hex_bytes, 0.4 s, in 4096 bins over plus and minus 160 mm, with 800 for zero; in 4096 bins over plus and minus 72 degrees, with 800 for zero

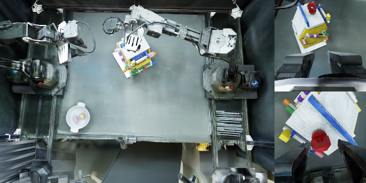R 4 805 370, 0 100 1, 22 -1 97, 44. L -202 738 311, 65 76 6, 11 -1 -99, 22. Camera 1064, 1 98 19, 100 -1 0

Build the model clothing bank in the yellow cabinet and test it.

7FA7FF8088038013194C3800800800800800800A64
